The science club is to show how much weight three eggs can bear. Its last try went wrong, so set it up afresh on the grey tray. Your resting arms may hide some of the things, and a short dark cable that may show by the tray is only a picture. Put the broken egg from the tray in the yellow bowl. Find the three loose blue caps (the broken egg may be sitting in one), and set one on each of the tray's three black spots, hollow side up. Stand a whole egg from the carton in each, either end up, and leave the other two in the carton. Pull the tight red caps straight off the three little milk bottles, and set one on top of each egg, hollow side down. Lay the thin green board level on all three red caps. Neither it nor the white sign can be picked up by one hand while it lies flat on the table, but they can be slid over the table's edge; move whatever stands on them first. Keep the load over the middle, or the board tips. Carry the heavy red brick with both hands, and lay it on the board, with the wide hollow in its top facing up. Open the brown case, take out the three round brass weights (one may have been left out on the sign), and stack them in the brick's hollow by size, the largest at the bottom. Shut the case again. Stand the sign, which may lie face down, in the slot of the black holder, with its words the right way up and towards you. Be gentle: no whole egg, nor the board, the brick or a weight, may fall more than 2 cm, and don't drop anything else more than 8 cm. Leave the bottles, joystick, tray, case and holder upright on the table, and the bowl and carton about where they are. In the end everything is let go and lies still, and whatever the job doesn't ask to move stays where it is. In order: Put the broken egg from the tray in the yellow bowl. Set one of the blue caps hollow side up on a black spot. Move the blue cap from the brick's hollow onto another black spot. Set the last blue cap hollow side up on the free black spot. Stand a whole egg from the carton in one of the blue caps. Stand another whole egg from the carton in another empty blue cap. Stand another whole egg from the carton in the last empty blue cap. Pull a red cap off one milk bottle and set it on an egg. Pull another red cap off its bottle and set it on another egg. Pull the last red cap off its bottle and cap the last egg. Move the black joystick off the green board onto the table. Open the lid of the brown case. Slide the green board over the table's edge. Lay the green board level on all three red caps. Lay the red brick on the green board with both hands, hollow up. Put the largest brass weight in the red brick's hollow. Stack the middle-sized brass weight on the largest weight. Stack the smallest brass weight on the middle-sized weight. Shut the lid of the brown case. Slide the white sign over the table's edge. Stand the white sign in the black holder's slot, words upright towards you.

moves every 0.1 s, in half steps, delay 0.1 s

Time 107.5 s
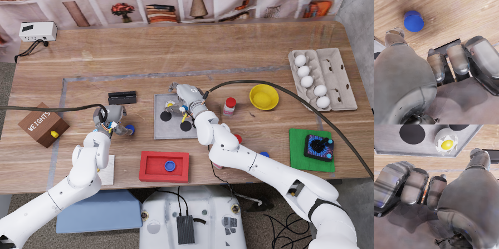C568 R483747370450586512478501402064e583697274 L444751347499600501461499592058e389676237

R506572494 L502568494
R504540498498500498466 L500536500498500500467
R502520498498500498466 L500516498498500500467
R500506500500500498489 L500502500500500500489
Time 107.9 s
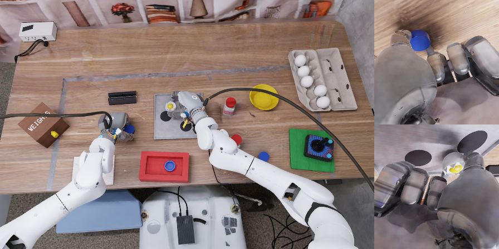C568 R484756369451586511478500402040e581699272 L444760346499600500461500592034e391680237

R500504500500500500492 L502502500500500500494
R500504500500500500492 L502502500500500498494
R502504500500500500492 L502502500500500498494
R502504498 L500502500498500500504
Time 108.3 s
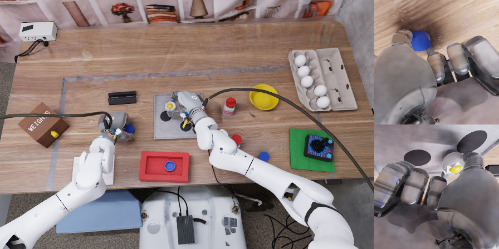C568 R484756369451586512478501402040e581699272 L444760346500600500461500592034e391680237

R502504498
R502504500
R502504500
R502504500
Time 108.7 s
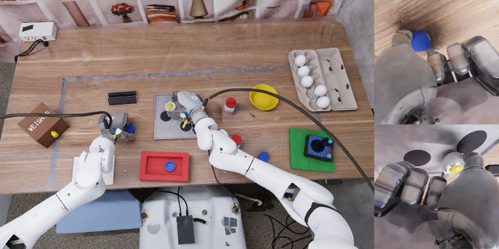C568 R484756369450586512478501402040e581699272 L444760346500600500461500592034e391680237

R502504500
R502504500
R502504500
R502504500
R504470502 L502474502498500496500
R506438504 L504444506496498494500
R525394512 L515430519492496479500
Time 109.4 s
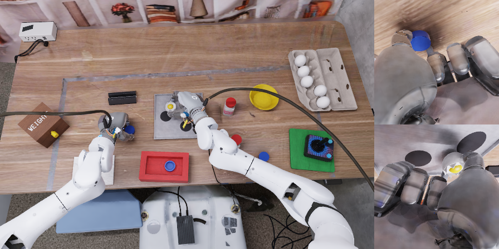C568 R485753369452587510478499403040e584698272 L444757345502600496460505592034e391678238

R543368515 L528432528487494463500
R567372517 L527440534483492457500
R571382516 L523442538480490454500
R593414515 L531438539476488446500
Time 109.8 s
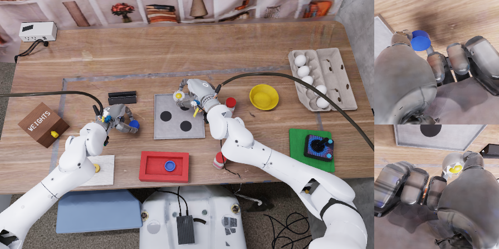C568 R495734370451587510478499402040e594692274 L451748348528594483461528588034e390676240

R607434518 L533436541472486442500
R625466518 L529438540474486444500
R633482516 L527442540476486446500
R641492517 L527448536476486448500
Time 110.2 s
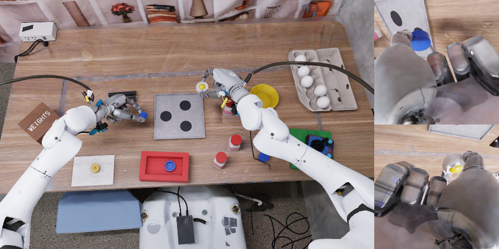C568 R521724374450586511478500402040e611682267 L460736353568565468474563573034e395680247

R643494519 L527450534474488448500
R637496519 L529450534474488448500
R633500518 L529450534474486448500
R623518516 L532452533472486446500
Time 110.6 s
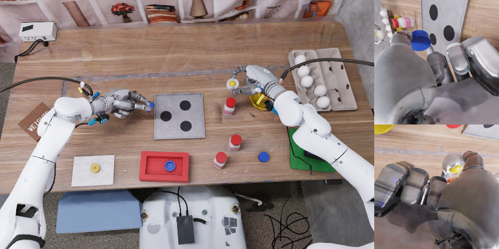C568 R544724377450586511478500402040e621674259 L467728358587532464494581559034e401684253

R617536515 L530452530470488444500
R610564511 L530454530472488446500
R606582510 L530456530474488448500
R582582508 L524462524477488456500
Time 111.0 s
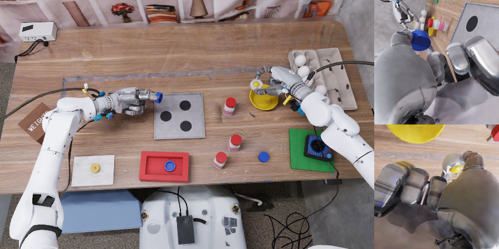C568 R569735380451586512479501402040e624671256 L475718363594483470529587540034e409688260

R556572504 L520468522481490462500
R526536504 L507482515489494481500
R510508505 L500496506496498496500
R496492506 L494494506
